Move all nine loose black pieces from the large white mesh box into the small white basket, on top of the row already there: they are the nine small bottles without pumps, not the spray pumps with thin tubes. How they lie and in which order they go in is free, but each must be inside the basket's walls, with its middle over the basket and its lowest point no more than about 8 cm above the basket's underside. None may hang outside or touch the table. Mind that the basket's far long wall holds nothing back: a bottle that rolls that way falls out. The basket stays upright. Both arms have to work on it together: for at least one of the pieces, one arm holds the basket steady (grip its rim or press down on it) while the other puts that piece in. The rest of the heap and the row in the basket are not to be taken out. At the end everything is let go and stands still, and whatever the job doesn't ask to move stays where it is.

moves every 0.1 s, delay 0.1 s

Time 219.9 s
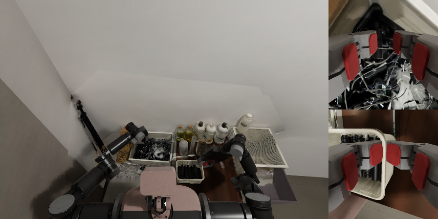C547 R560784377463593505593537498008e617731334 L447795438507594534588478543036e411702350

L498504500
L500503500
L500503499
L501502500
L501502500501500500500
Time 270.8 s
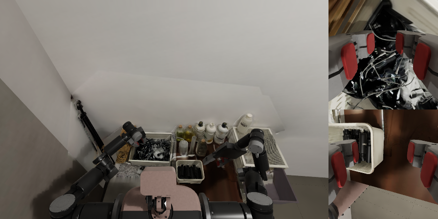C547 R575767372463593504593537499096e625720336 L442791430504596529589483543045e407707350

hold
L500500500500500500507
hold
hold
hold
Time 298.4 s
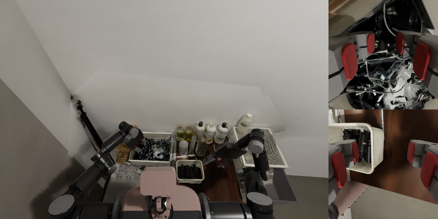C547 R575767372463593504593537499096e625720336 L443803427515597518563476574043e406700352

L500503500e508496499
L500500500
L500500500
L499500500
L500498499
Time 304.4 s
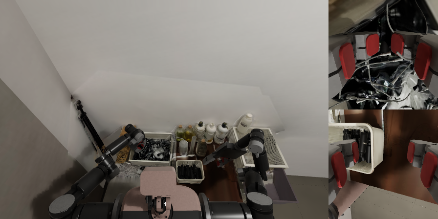C547 R575767372463593504593537499096e625720336 L442805427504598521565481574017e411703350

L500497500
L501497500
L500498500
L500498500
L501498500
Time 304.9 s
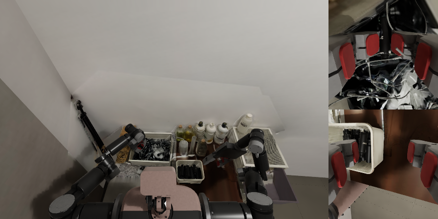C547 R575767372463593504593537499096e625720336 L443804426505598521565481574017e411703350

L501497500
L501497499
L501497499
L501498500
L501497500
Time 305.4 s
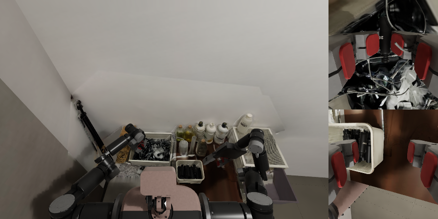C547 R575767372463593504593537499096e625720336 L444804425505598521564481574017e410704350

L501498500
L501498500
L501498499
L501497499
L502497499
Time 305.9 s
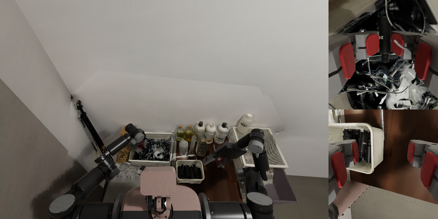C547 R575767372463593504593537499096e625720336 L444803425505598521564481574017e410704350

L501498500
L501498500
L502497499
L502497499
L501498500
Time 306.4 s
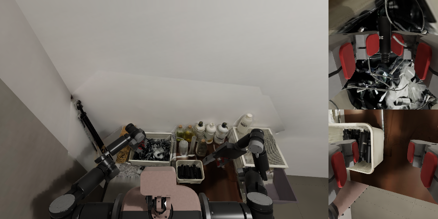C547 R575767372463593504593537499096e625720336 L445802424505598521564481574017e410704350

L501498500
L501498499
L501498499
L502498500
L501498500
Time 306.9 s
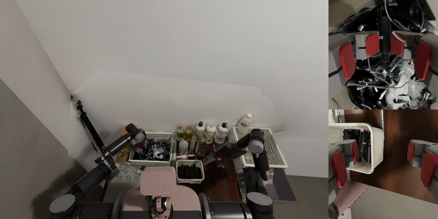C547 R575767372463593504593537499096e625720336 L446801424505598521564481574017e410704350

L502498499
L502498499
L502498499
L502499499
L501499499
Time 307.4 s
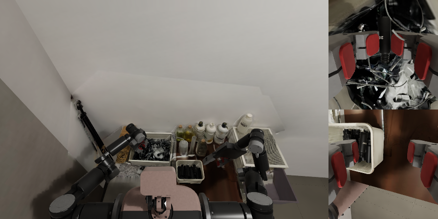C547 R575767372463593504593537499096e625720336 L446801423505598521564481574017e410705350

L501498499
L502498500
L502498500
L502498499
L502498499
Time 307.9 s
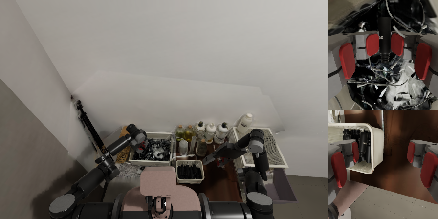C547 R575767372463593504593537499096e625720336 L447801422505598521564481574017e410705350

L502498499
L502498499
L502498499
L502498499
hold
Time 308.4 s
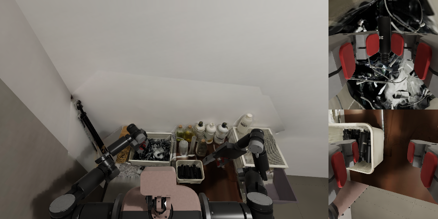C547 R575767372463593504593537499096e625720336 L448800422505598521564481574017e411705350

hold
L501499500
L502499499
L503499499
L502499499
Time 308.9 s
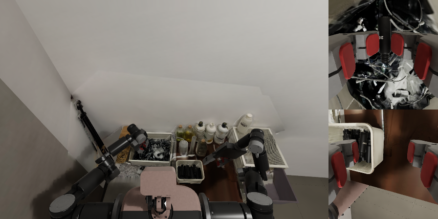C547 R575767372463593504593537499096e625720336 L449800422505598521564481574017e411705350

L502499499
L503499500
L503499499
L502499499
L502499499
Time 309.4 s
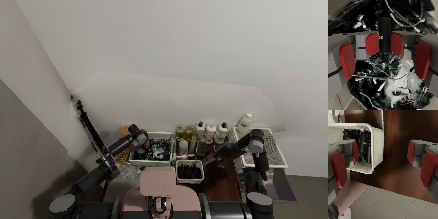C547 R575767372463593504593537499096e625720336 L450800421504598521564481575017e412705350

L502499499
L502499499
L502499499
L502499499
L503499499
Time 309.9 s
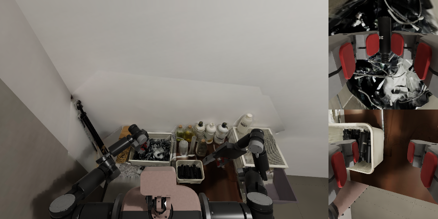C547 R575767372463593504593537499096e625720336 L451799421504598521564481574017e412705349

L503499499
L502499499
L502499499
L503499499
L502499499
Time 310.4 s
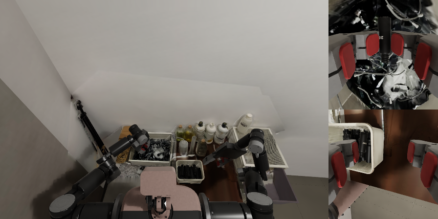C547 R575767372463593504593537499096e625720336 L452799420505598521564481574017e413705349

L502499499
L502499500
L503499499
L502499499
L502499499
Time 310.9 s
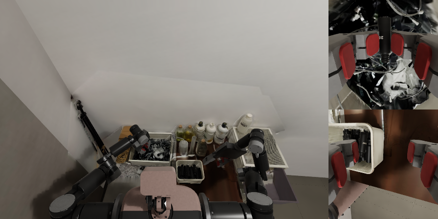C547 R575767372463593504593537499096e625720336 L453799419504598521564481575017e413705349

L502499499
L503499499
L502499500
L502499500
L502499499
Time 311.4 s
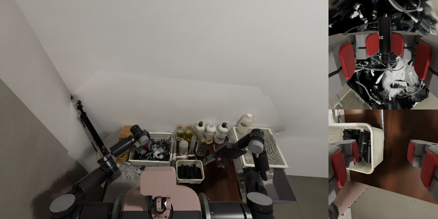C547 R575767372463593504593537499096e625720336 L454799419504598521564481574017e414705349

L502499499
L503499499
L503500499
L502500499
L502499500
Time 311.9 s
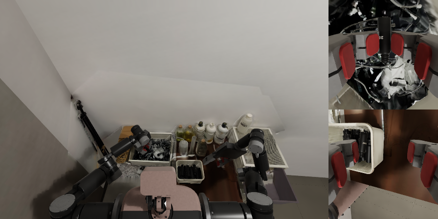C547 R575767372463593504593537499096e625720336 L455798419505598521564481574017e415705349

L503499500
L502499499
L502499499
L502499499
L503499499
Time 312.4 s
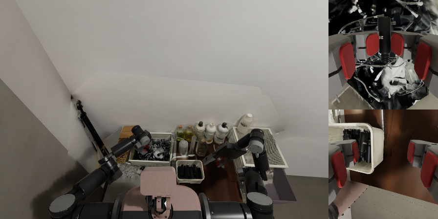C547 R575767372463593504593537499096e625720336 L456798418505598520564481575017e415704349

L502499499
L502500499
L503499499
L503499499
L502499500
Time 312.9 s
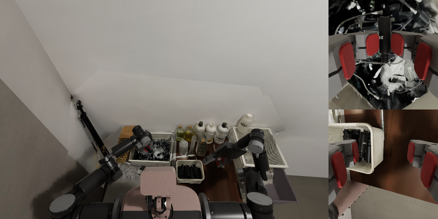C547 R575767372463593504593537499096e625720336 L458798417505598521564481574017e416704348

L502499500
L503499499
L503499499
L502500499
L502499499
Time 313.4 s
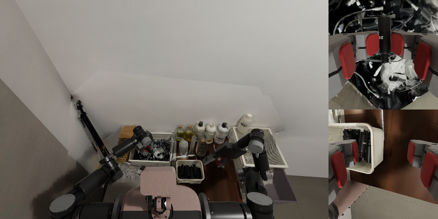C547 R575767372463593504593537499096e625720336 L459798416505598520564482574017e417704348

L502499499
L503499500
L503499500
L502499499
L502499499
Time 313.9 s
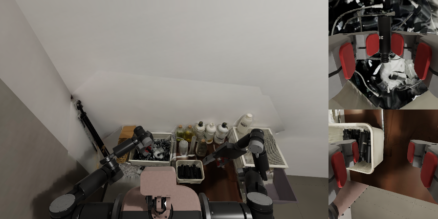C547 R575767372463593504593537499096e625720336 L460798416504598520564482575017e418704348

L502499499
hold
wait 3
L502489498501503499500
L504478496501505498500
L506465494501506496500
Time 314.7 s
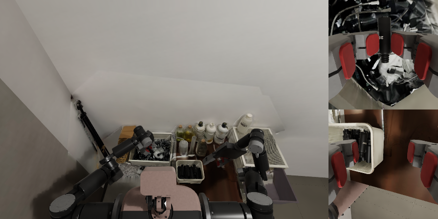C547 R575767372463593504593537499096e625720336 L462794415506598521566480572017e416704348

L507455491501508495500
L512453489502510494500
L515454486502510494500
L529468474502516493500
L542481463503521491500
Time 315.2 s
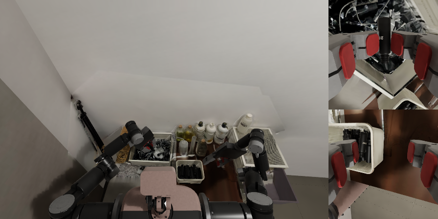C547 R575767372463593504593537499096e625720336 L468772408520596521576471559017e410704350

L548491457503521491500
L548495456503521492500
L549495454503522492500
L550495454503522492500
L551496456503522492500
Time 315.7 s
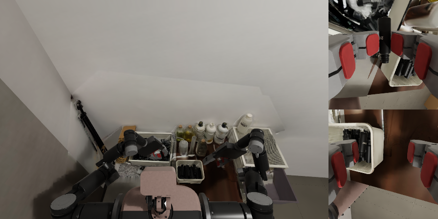C547 R575767372463593504593537499096e625720336 L493767386541590515587456523017e410713348

L552497458503522492500
L554500467502515490500
L556502475501509489500
L557506483501504489500
L559509489500501488500
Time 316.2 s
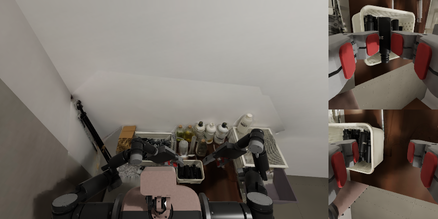C547 R575767372463593504593537499096e625720336 L522766369560580505580440496017e417719343

L558510491500501488500
L556510493500501489500
L545513494499501492500
L534515495499500495500
L521517498
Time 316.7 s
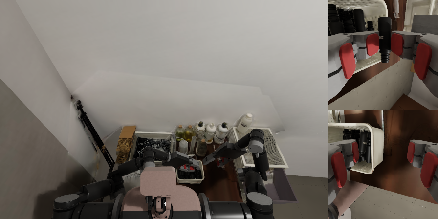C547 R575767372463593504593537499096e625720336 L550771366574567504567426496017e424727336

L511519498
L504515499
L501511499
L500506500
hold
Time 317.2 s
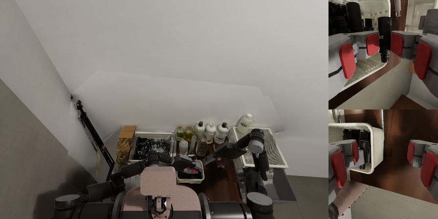C547 R575767372463593504593537499096e625720336 L555778365575566504566425496017e427728333

hold
hold
L501502500
L502505500
L499502499500500500514
L497498499500500500514
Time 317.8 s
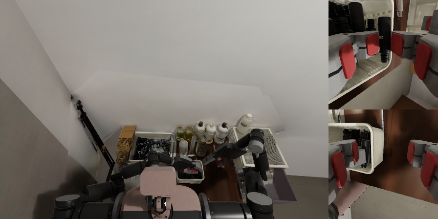C547 R575767372463593504593537499096e625720336 L555780365575566504566425496022e427729333

L497496500500500500514
L497495500500500500514
L494488500
L491483501e500498502
L482480501500500503500e498495505
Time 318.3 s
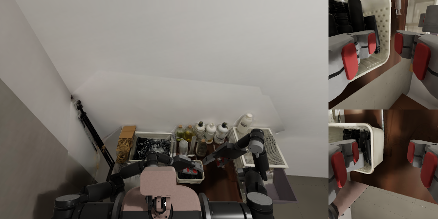C547 R575767372463593504593537499096e625720336 L553776364575566504566425496038e425729334

L473480501499500505500
L466482501499500507507
L460486502499500508500
L460486502499500508500
L459487502499499509500
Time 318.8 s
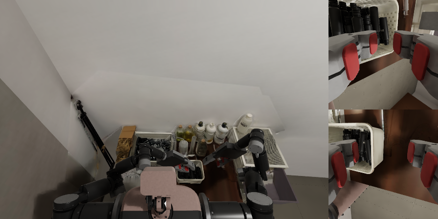C547 R575767372463593504593537499096e625720336 L538769364568574502574433497035e423724338

L463488501499500508506
L467489501500500507500e487481514
L478492501500500504500e488485512
L486495502500500503500
L493498501
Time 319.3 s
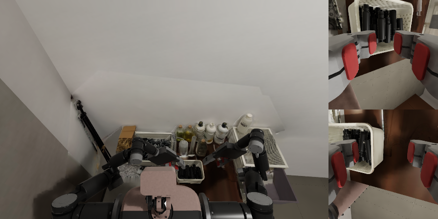C547 R575767372463593504593537499096e625720336 L520763364557582501582443498040e417716345

hold
hold
L500500500500500500506
hold
hold
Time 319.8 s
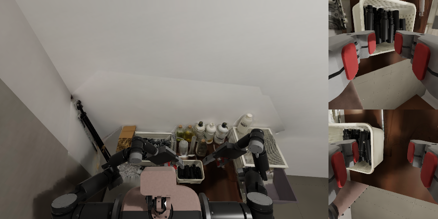C547 R575767372463593504593537499096e625720336 L518763364556583501583444498039e417715345

hold
L500500500500500500507
hold
hold
hold
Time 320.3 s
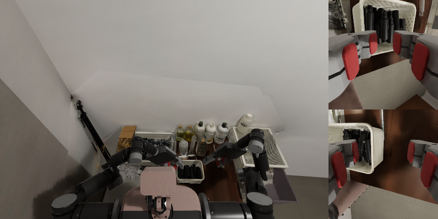C547 R575767372463593504593537499096e625720336 L518763364556583501583444498035e417715345

L500500500500500500505
hold
hold
L500500500500500500505
hold
